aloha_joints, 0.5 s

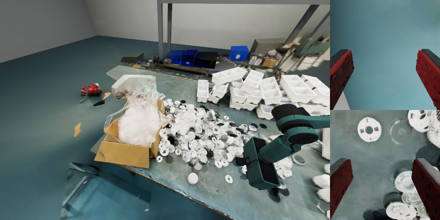R joints 33 50 148 110 -104 60 3, 520 -331 95, -1 -2 -100, 94 -33 0, 45. L joints -94 1 54 -136 -54 121 -47, 504 724 290, 7 73 -68, 25 -67 -70, 46. Base. Camera 390 -1 600, 70 0 -72, 0 -100 0
[-1.636, 0.018, 0.943, -2.375, -0.950, 2.120, -0.820, 0.54, 0.571, 0.872, 2.576, 1.912, -1.811, 1.056, 0.051, 0.52, 0.000, 0.000, 0.000]

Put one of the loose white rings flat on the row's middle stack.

[-1.636, 0.018, 0.943, -2.375, -0.950, 2.120, -0.820, 0.52, 0.555, 0.906, 2.591, 1.963, -1.853, 1.056, 0.112, 0.52, 0.000, 0.000, 0.001]
